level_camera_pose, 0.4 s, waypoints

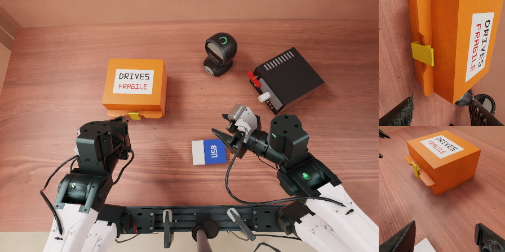R 74 579 192, -75 39 54, 59 1 81, 50. L -202 621 204, 2 65 76, 5 -76 65, 49. Camera 787, -2 95 31, 100 2 0
R519645298425539554559501581050 L450655301502565576505424565049

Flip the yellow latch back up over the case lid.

R519645298426539554559501581050 L450656301502565576505424565050
